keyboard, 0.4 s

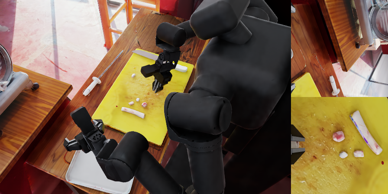R 62 924 726, -23 96 -15, -54 0 84, 12. L -233 759 403, -56 57 60, 75 3 67, 107. Camera 993, 1 81 59, 100 -1 0

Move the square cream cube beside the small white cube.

R> a24 f8 s26 x1
